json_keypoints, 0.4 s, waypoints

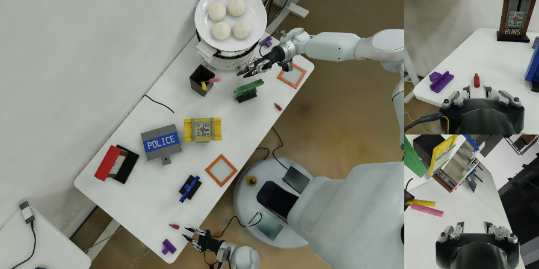R 541 -242 278, 34 93 13, -65 13 75, 42. L 348 404 32, 82 29 -49, 34 -94 0, 29. Camera 434 161 1176, 10 -13 -99, -80 -60 0
{"right": {"points": [501.1, -353.9, 262.4, 561.7, -245.9, 255.2, 521.2, -238.0, 301.7]}, "left": {"points": [250.0, 368.9, 90.9, 356.6, 381.1, 31.9, 340.1, 427.1, 31.8]}}

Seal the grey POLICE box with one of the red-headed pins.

{"right": {"points": [500.9, -353.9, 262.2, 561.6, -246.0, 254.9, 521.0, -238.1, 301.6]}, "left": {"points": [289.1, 379.7, 71.2, 395.9, 391.1, 12.1, 379.1, 438.2, 12.0]}}
